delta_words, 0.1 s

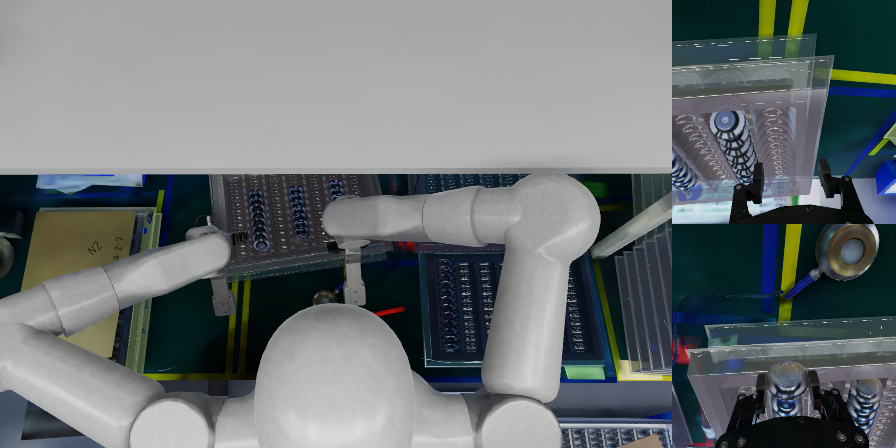R 13 1119 338, -2 99 11, -99 0 -15, 39. L -255 1096 357, -6 91 40, -99 0 -14, 52. Camera 1222, -1 94 33, 100 1 0

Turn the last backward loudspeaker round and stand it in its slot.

R down 12 near 3 tipnear 4 close 15 L right 0 tipaway 0 open 1
